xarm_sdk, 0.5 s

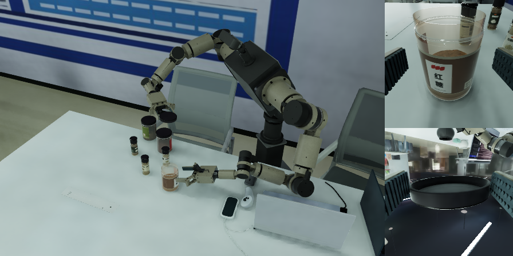R 508 34 283, -7 99 -13, -100 -7 0, 73. L 519 251 92, 75 -61 -27, -63 -78 0, 76. Camera 927 1531 1276, -29 -77 -56, -94 35 0
right.set_servo_cartesian([507.9, 34.5, 283.2, -178.0, 82.3, -84.1])
right.set_gripper_position(818)
left.set_servo_cartesian([518.8, 250.6, 92.0, -179.4, -74.6, -39.7])
left.set_gripper_position(850)

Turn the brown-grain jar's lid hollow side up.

right.set_servo_cartesian([507.8, 34.5, 283.1, -177.8, 82.4, -83.8])
right.set_gripper_position(367)
left.set_servo_cartesian([510.8, 257.5, 114.0, -179.6, -74.7, -39.4])
left.set_gripper_position(846)
